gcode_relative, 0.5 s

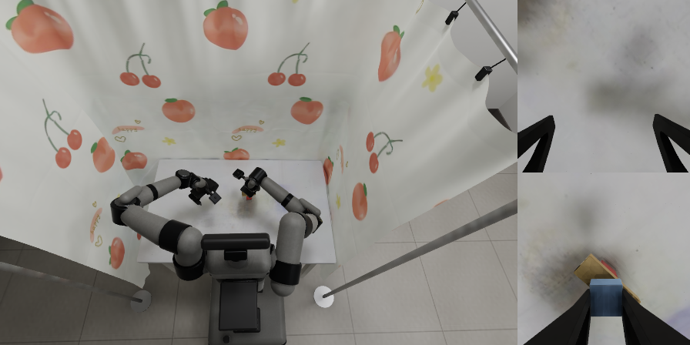R 418 -23 98, 16 20 -97, 78 -63 0, 26. L 369 181 134, -9 -9 -99, -74 68 0, 89. Camera -199 -46 1370, 50 -2 -87, -2 -100 1

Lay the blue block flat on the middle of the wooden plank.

T1 G91 G1 X2.4 Y-1.0 Z-4.4 A0.0 B0.1 C0.0 S17.8
T2 G91 G1 X0.0 Y0.0 Z0.0 A0.0 B0.0 C0.0 S90.0
